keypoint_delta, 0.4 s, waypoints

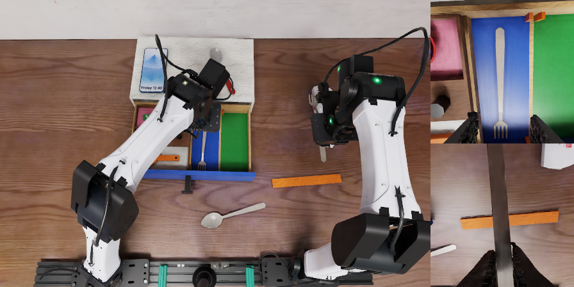R 269 674 242, 0 100 0, 100 0 3, 11. L -29 734 309, 6 98 18, 100 -5 -8, 38. Camera 866, 1 95 32, 100 -1 0

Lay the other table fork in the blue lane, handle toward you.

R500500500511500501489500500 L508520506492504498483499497
